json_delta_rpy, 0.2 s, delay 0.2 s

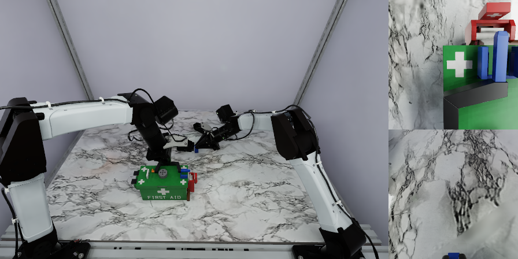R 430 -20 34, -11 84 -53, 99 9 -6, 7. L 257 88 128, 2 -28 -96, -100 -2 -1, 9. Camera -175 -1 643, 76 0 -65, 1 -100 1

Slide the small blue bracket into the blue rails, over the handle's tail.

{"right": {"position": {"x": 0.0, "y": -0.2, "z": -0.2}, "rotation": {"roll": -0.2, "pitch": 0.4, "yaw": 0.2}, "grip": 0.00}, "left": {"rotation": {"roll": 0.1, "pitch": 0.1, "yaw": 0.0}, "grip": 0.00}}
